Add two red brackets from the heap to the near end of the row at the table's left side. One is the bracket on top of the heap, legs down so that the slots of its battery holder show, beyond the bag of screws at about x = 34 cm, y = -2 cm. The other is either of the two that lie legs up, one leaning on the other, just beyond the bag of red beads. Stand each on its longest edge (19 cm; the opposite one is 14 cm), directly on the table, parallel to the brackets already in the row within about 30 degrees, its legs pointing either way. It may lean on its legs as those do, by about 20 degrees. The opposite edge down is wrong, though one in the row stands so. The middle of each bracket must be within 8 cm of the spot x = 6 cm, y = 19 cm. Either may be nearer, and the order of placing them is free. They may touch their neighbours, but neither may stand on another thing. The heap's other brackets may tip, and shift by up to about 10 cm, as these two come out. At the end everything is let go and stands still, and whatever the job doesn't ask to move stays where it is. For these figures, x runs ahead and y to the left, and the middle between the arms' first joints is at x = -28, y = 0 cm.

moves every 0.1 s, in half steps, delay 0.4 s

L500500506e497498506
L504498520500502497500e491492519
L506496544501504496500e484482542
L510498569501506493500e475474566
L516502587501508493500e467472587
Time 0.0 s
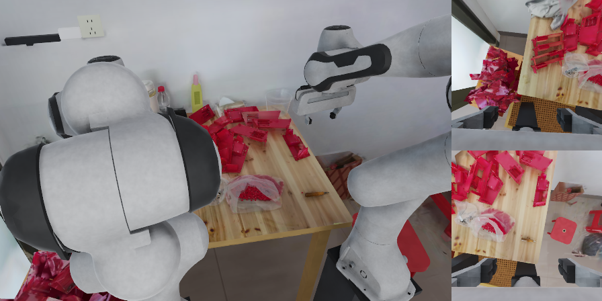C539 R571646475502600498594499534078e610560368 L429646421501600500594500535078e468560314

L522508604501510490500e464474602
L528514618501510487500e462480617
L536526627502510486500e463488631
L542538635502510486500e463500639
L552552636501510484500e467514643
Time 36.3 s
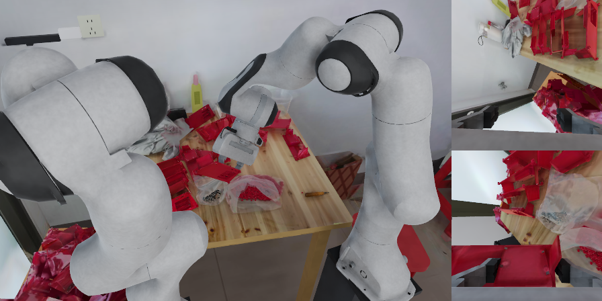C539 R495684454464574443558565548068e562564412 L399662423461574555545567441077e453555332

R451510461501494463500
R454510464504494463500
R453512468505496464500
R453512465507496463500
R453518465507496463500
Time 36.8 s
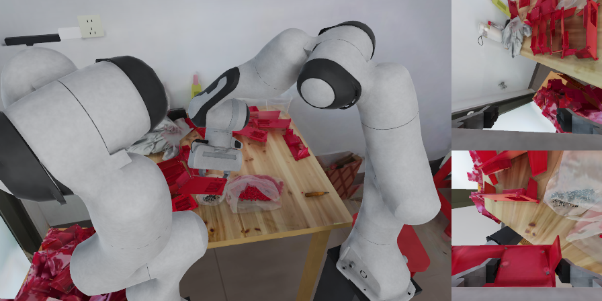C539 R484687443494577436575546548068e551570410 L399662423461574555545567441077e453555332

R452524467507494463500
R459542477504496474500
R465554488503498481500e455560514
R479548497501500490500e471544520
R485538502
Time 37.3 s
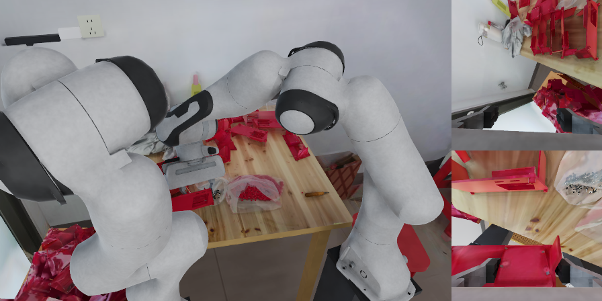C539 R473692433524577441584514553068e539581405 L399662423461574555545567441077e453555332

R489530506
R493532505
R492530503
R490520502
R490512502
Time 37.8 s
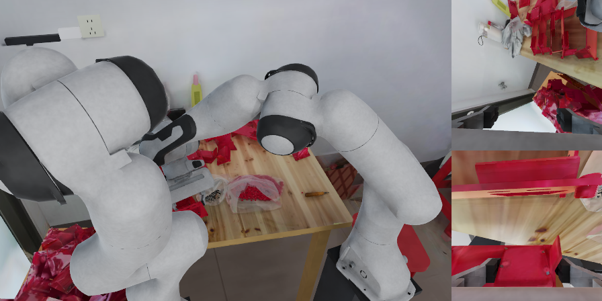C539 R468704430536575444584501554068e529593406 L399662423461574555545567441077e453555332

R493510502
R494510500
R494512500
R493514499
R492512500
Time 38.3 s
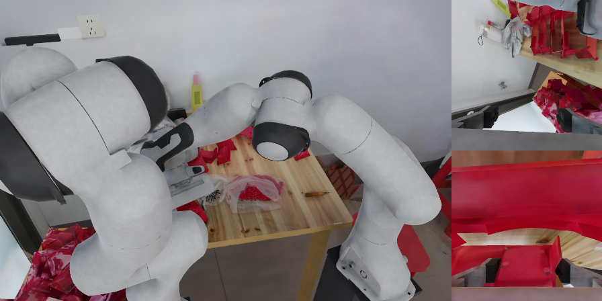C539 R468710431536575444584501554068e527598407 L399662423461574555545567441077e453555332

R493510499
R493510499
R493510499
R493510499
R493510499
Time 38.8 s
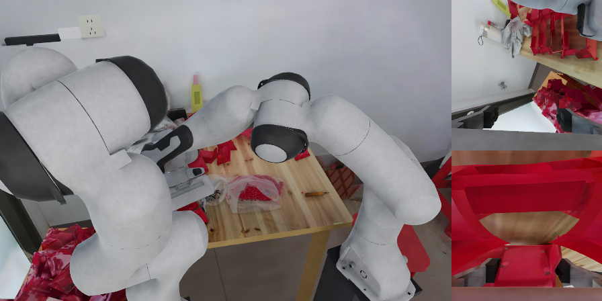C539 R468712431536574444584500554068e526599407 L399662423461574555545567441077e453555332

R493510499
R493510499
R493510499
R493510499
R493510499
R493510499
R493510499
R493510499
R493510499500500503514
R493510499500500503511
R493508499499500501508
R496496502
R497492503
hold
R497478503
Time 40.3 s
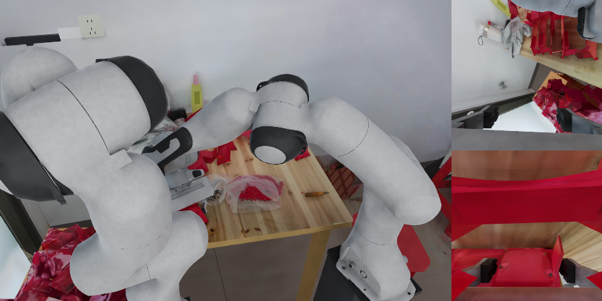C539 R467714431536575444584501554078e526600407 L399662423461574555545567441077e453555332

R492456515
R490430523
R493426526
R500412527
R506396529
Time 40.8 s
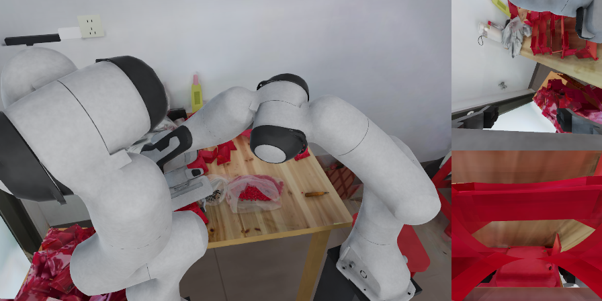C539 R466711431535575444584501554078e527599408 L399662423461574555545567441077e453555332

R507384531
R507388531
R505440518e523476516
R503486506e511490512
R501514499
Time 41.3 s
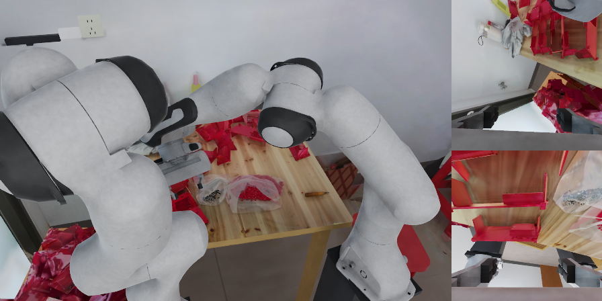C539 R466688438535575443584502554078e532590410 L399662423461574555545567441077e453555332

R499508499
R497496500
hold
hold
hold
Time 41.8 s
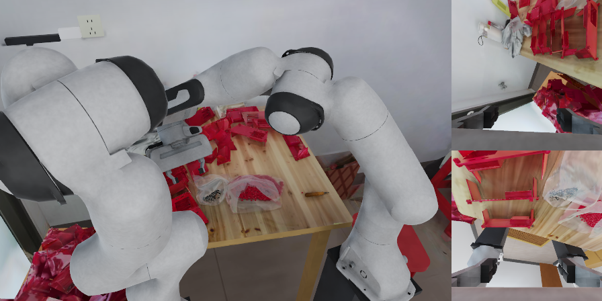C539 R467678441535574443584501554078e536585412 L399662423461574555545567441077e453555332

hold
hold
hold
hold
hold
